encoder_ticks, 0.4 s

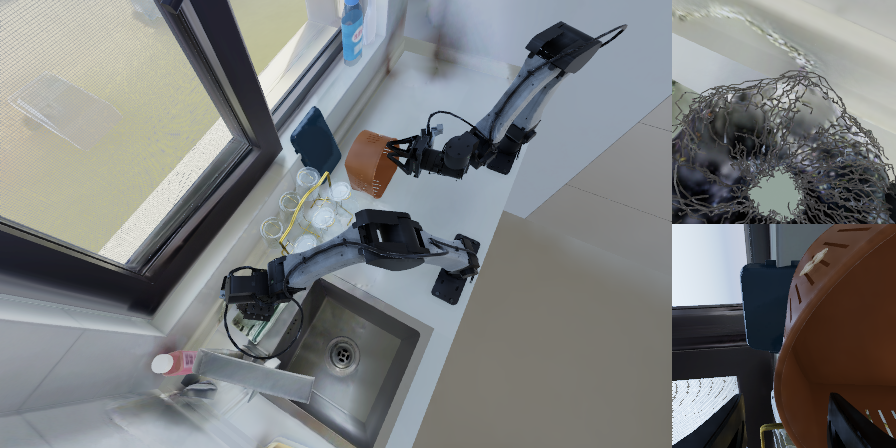R joints 66 98 39 45 63 103, 290 59 164, 99 5 -11, -11 0 -99, 42. L joints 40 132 100 -27 8 12, 445 569 26, 48 22 -85, 43 -90 1, 82. Camera 124 560 818, 27 -33 -91, -87 -49 -8
2802,3162,2493,2557,2760,3217,42,2500,3553,3181,1744,2139,2180,82

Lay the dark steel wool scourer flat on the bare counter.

2829,3090,2448,2529,2761,3219,42,2506,3486,3166,1725,2145,2190,76
